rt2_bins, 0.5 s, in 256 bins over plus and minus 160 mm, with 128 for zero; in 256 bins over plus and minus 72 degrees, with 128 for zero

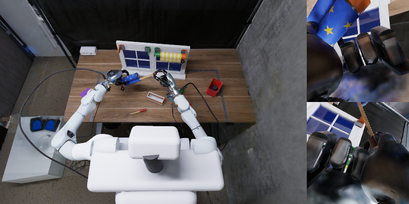R 551 12 301, 25 96 14, -95 22 20, 15, tips -19 -149 241, -20 -174 242, -5 -142 145, 20 -138 143, 37 -147 131. L 581 212 201, 26 -55 -79, 96 9 25, 40, tips -45 142 232, -45 193 230, -20 155 132, 0 156 130, 15 166 116. Camera -180 -10 1308, 46 2 -89, 2 -100 -2

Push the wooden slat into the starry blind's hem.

0 131 167 101 128 128 128 255 128 128 128 128 128 128 128 128 128 128 128 128 128 128 128 128 128 128 128 128 128 214 128 128 128 128 128 128 128 128 128 128 128 128 128 128 128
